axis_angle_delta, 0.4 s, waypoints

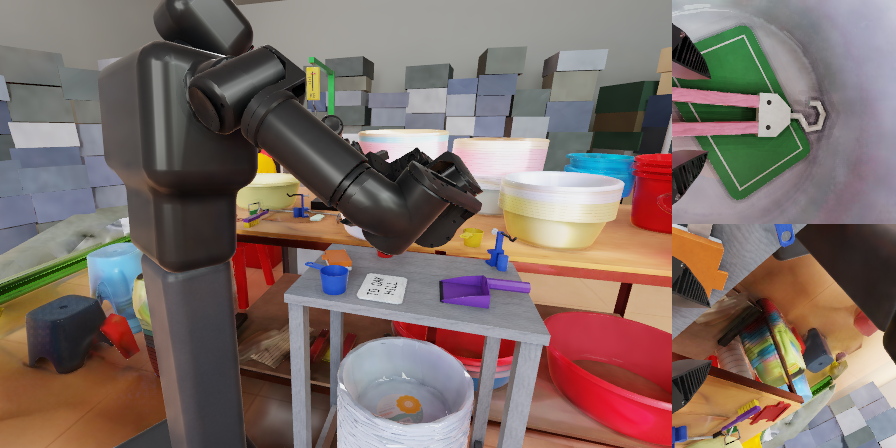R 327 -131 148, -26 77 -58, 31 63 71, 44. L 628 3 73, 40 -22 -89, -50 -87 -1, 60. Camera -275 -706 360, 68 68 -28, 71 -71 0

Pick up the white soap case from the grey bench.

right position: -2.5 -1.1 -2.8; rotation: -0.35 -0.77 0.54 26.6; gripper: 4.3
left position: 0.0 0.0 0.0; rotation: 0.21 -0.82 0.54 0.1; gripper: 6.2
